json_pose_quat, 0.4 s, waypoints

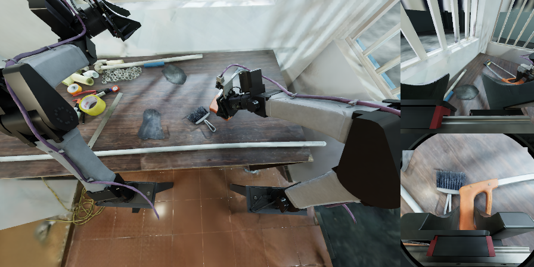R 369 -77 57, 35 63 -69, 79 -60 -14, 38. L 588 268 308, 62 -78 11, -78 -62 3, 87. Camera 65 1 571, 34 2 -94, 4 -100 -1
{"right": {"position": [0.369, -0.077, 0.057], "rotation": [0.231, -0.836, -0.384, -0.316], "gripper": 0.038}, "left": {"position": [0.588, 0.268, 0.308], "rotation": [0.332, 0.604, -0.281, 0.667], "gripper": 0.087}}

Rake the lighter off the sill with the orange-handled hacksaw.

{"right": {"position": [0.311, -0.050, 0.068], "rotation": [0.206, -0.865, -0.323, -0.325], "gripper": 0.000}, "left": {"position": [0.588, 0.269, 0.308], "rotation": [0.333, 0.605, -0.281, 0.666]}}
